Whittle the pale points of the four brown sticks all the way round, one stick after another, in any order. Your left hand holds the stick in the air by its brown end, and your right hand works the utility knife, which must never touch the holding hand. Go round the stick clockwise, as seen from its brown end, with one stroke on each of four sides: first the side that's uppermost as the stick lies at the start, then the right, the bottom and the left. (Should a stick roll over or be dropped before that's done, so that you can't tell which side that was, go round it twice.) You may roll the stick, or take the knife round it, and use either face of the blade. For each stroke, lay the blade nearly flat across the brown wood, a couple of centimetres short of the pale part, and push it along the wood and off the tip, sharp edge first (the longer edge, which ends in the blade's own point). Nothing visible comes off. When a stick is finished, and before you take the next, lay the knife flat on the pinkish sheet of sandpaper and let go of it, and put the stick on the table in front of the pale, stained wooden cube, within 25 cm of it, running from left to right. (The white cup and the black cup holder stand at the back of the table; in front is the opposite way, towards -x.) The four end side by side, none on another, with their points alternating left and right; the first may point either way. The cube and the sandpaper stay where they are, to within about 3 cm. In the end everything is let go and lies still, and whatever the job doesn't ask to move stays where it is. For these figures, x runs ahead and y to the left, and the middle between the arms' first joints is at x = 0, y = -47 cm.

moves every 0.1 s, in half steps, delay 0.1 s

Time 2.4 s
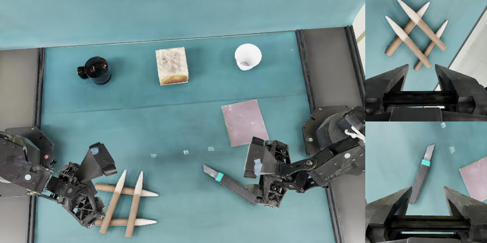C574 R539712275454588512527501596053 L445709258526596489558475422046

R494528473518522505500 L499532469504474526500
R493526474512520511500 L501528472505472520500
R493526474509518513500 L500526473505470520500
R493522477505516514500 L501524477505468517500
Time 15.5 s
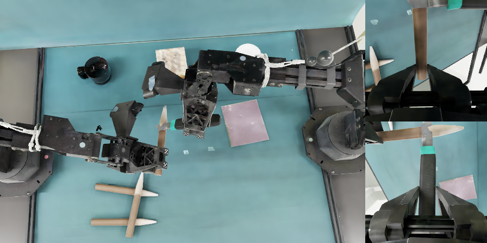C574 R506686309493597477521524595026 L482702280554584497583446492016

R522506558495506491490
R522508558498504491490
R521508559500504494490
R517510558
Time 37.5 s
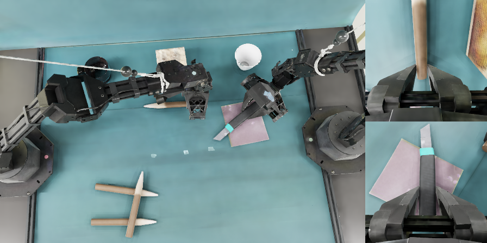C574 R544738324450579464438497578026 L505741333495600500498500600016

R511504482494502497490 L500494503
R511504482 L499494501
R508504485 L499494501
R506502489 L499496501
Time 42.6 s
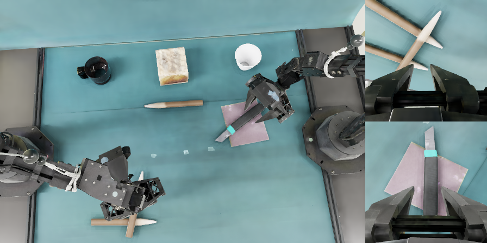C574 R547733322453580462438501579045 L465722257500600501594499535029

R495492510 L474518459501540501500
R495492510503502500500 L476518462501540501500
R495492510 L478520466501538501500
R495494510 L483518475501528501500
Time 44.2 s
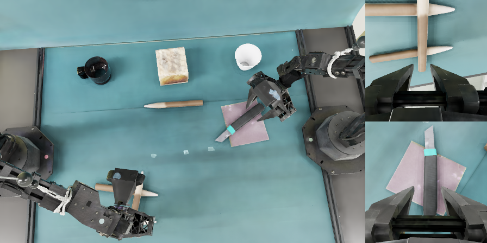C574 R547731323454581464438500579045 L459728246502600501599498483029

R498498504 L493514498501504504500
L497508500
L497504500
hold
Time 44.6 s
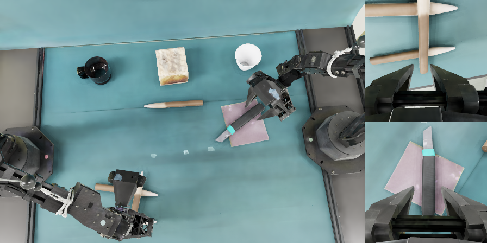C574 R547731323454581464439500579045 L459729246501600501598499482029

hold
hold
R493512498501498499507 L501512489500500500517
R488522495501498499507 L502522482500502500517
R486528491 L501524477501500499510
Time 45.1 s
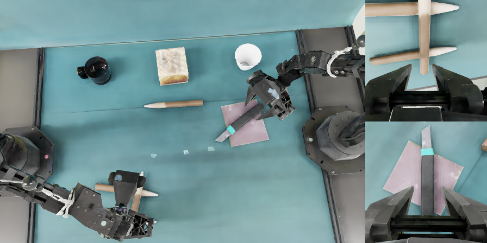C574 R547732324454582465439500579051 L458731245500600501598500481044

R488522489 L504518480
R493520493 L508514488
R496520493 L507512493
R499522493 L509510495
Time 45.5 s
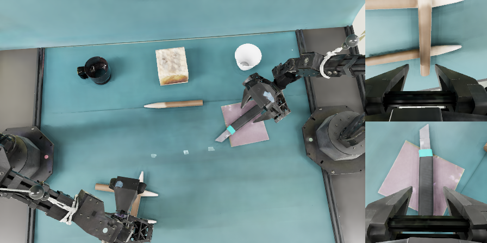C574 R545736323454582465439499579051 L458735243500600502598500481045

R500522492 L507512496
R503522492 L506514497
R503520492 L503512497
R505514490 L503506497
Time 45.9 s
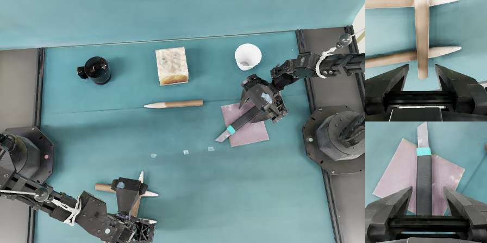C574 R544738324454582466439499579051 L459737242501600501598499481045

R505510490
R505506490
R505506490
R506506489
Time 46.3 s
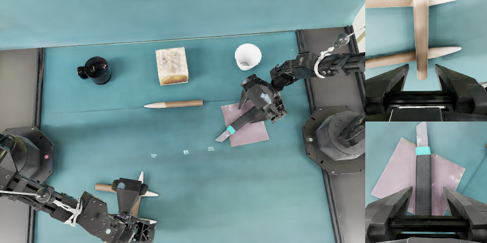C574 R544739324454582466439499579051 L459738242501600502598499481045

R506506489
R505506490
R505504493
R504504496
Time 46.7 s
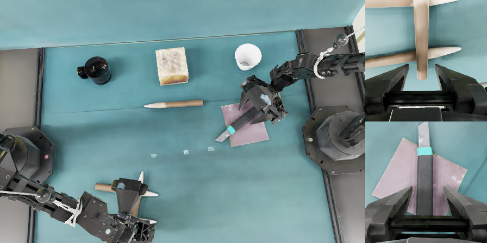C574 R544739323454582465438499579051 L459738242501600502598499481045

hold
hold
hold
hold
R501500499500500500460 L500498500500500500460
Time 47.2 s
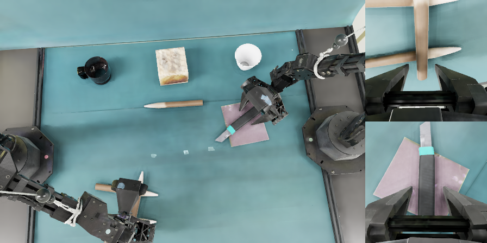C574 R545739323455582465438500579045 L459738242501600502598499481039

R503500500501498501460 L500496503499500501460
R503500500501498501461 L501496501500500500468
R501500499500500500475 L501496501500500500484
R500500500500500500475 L501496501500500500485
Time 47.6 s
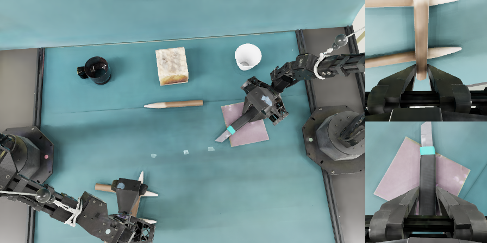C574 R545739322455582465437499578026 L459738242501600502598500482016

R500500500500500500475 L501496501500502500485
hold
hold
R500478500 L503478500
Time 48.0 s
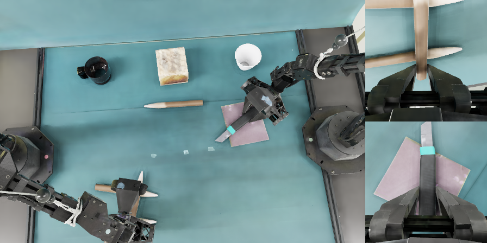C574 R545739322455582465438500578026 L458737242500600502598500481016

R500456500 L503460500
R492434497500504497490 L506450500499500496490
R481422493502508496490 L508450503497500494490
R472416493502506496490 L510452502497498494490
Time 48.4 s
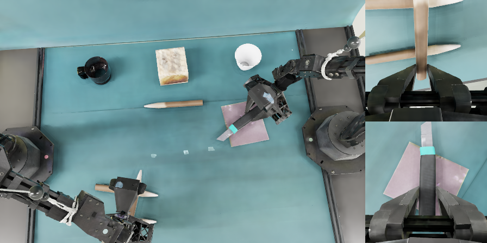C574 R545731321456583465442504581026 L458732243500600502598500481016

R464416490503504494490 L512454508499498493490
R458416489505506493490 L515456514498498491490
R454416485506506495490 L515458516498498491490
R465438491507502499490 L512470513499498493490
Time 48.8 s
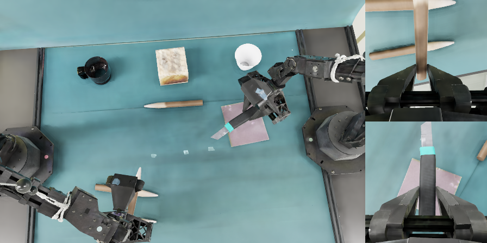C574 R540719318460586467447508585026 L459725244504600502598497482016

R461440489507504499490 L512470516498498491490
R454432488506510495490 L513468521498498489490
R448426485506508495490 L514466525498498489490
R444424480507508496490 L514468530499498487490
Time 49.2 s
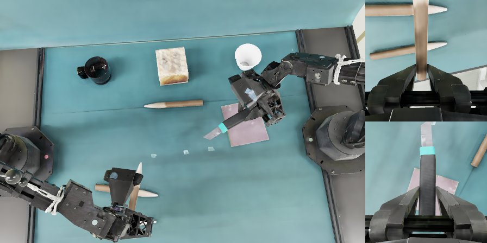C574 R535710314464588470452511587026 L461720247509600501598491483016

R442422480507510493490 L515468535499498487490
R448432485507508496490 L513474532499500487490
R447436483507510496490 L515476535499498487490
R443432481506514495490 L516474539499498484490
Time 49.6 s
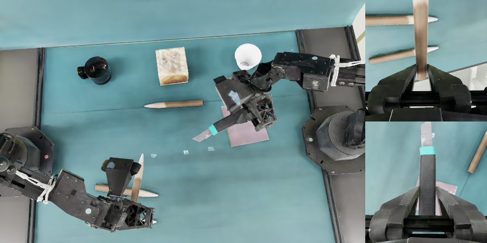C574 R528701311469591474460512591026 L463715252516599500597484484016

R454446485506508497490 L513482532499498487490
R451446482506508497490 L514480533499500487490
R447442480504514496490 L517480536499500484490
R440438476504518496490 L522476545500498482490
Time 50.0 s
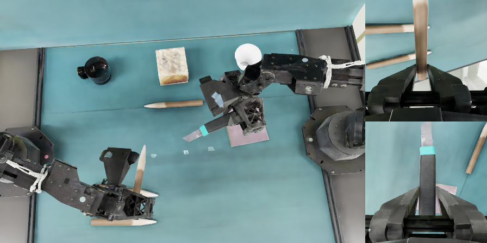C574 R522694307473594478469513594026 L466711258525597499596475485016

R441438473504516496490 L524476548498498480490
R442444474504516496490 L526478549498498480490
R443446476504518496490 L524480548498498480490
R446452476504518496490 L525482545500498482490
